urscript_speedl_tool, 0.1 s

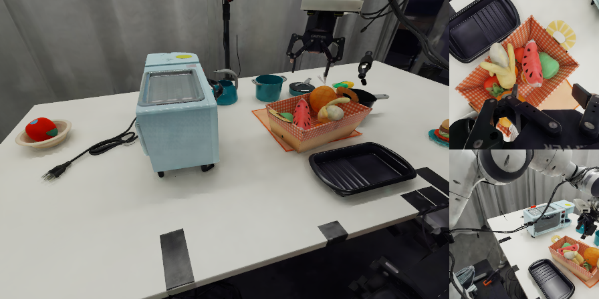R 244 237 650, -13 95 -29, -95 -3 32, 88. Camera 427, -2 62 78, 100 3 0

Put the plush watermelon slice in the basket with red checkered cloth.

speedl(in_tool([0.006, 0.003, 0.003, -0.01, 0.02, -0.01]), a=5)
rq_move(1)
